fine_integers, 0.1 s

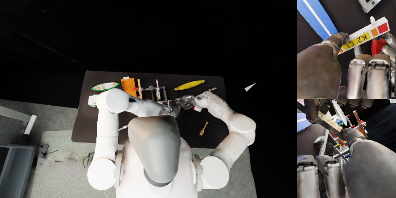R 413 -134 122, -40 91 8, -25 -19 95, 26, tips -43 -80 193, -39 -115 197, -20 -80 98, 0 -81 92, 18 -88 81. L 363 -99 116, 50 21 -84, 28 -96 -8, 20, tips -40 82 189, -39 116 195, -16 79 100, 3 80 94, 21 85 83. Camera 67 45 1156, 34 1 -94, 4 -100 0
41269,-13384,12227,7352,-19511,-22484,2650,-4287,-7958,19328,-3877,-11466,19657,-2046,-7960,9823,-15,-8068,9249,1815,-8824,8078,36325,-9904,11595,-28534,-3764,-8109,1985,-3991,8204,18910,-3878,11567,19497,-1614,7933,10043,301,7954,9384,2136,8492,8270

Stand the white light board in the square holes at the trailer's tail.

41293,-13351,12256,7364,-19493,-22496,2896,-4252,-8040,19299,-3869,-11445,19649,-2046,-7960,9823,-15,-8068,9249,1814,-8825,8077,36206,-10123,11514,-28454,-3618,-8173,471,-4000,8188,18917,-3878,11569,19497,-1612,7930,10047,301,7955,9384,2135,8492,8270
